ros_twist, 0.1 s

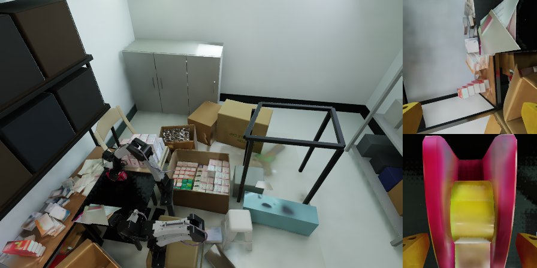R 383 -321 50, 26 -5 -96, -21 -98 0, 75. L 231 111 184, 80 -47 -36, -32 17 -93, 84. Camera -229 623 1300, -1 -74 -67, -100 1 0

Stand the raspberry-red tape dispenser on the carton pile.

right_twist: {linear: {x: -0.004, y: -0.007, z: 0.000}, angular: {x: -0.05, y: 0.01, z: -0.02}}
right_gripper: {position: 0.072}
left_twist: {linear: {x: 0.000, y: 0.000, z: 0.000}, angular: {x: 0.00, y: 0.00, z: 0.00}}
left_gripper: {position: 0.086}
